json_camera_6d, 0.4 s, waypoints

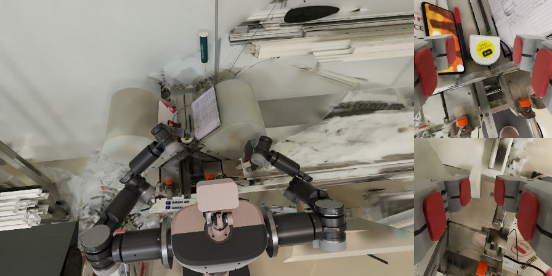R 239 161 1511, -6 36 93, 28 90 -33, 40. L -129 -23 1387, 14 3 99, 98 16 -15, 85. Camera 1428, -3 -56 -83
{"right": {"position": [0.239, 0.161, 1.511], "rotation": [0.960, -0.238, 0.151, 0.276, 0.902, -0.333], "gripper": 0.040}, "left": {"position": [-0.129, -0.023, 1.387], "rotation": [0.161, -0.987, 0.004, 0.977, 0.158, -0.145], "gripper": 0.085}}

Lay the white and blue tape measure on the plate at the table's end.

{"right": {"position": [0.223, 0.165, 1.539], "rotation": [0.963, -0.229, 0.145, 0.266, 0.904, -0.336], "gripper": 0.041}, "left": {"position": [-0.122, -0.025, 1.427], "rotation": [0.162, -0.987, 0.003, 0.977, 0.159, -0.144], "gripper": 0.084}}
